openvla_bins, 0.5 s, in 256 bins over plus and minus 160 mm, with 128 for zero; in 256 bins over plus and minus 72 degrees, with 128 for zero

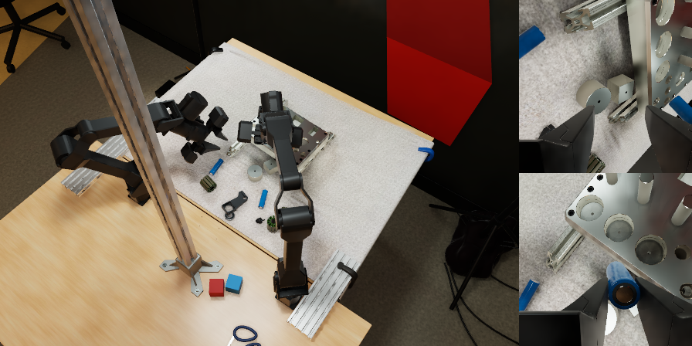R 23 -108 1308, -10 2 99, 99 10 10, 15. L -119 -93 1329, 64 26 72, 63 -71 -31, 34. Camera 1217, 0 -53 -85

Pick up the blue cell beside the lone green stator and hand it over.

174 113 161 98 147 138 0 121 132 142 145 117 183 101
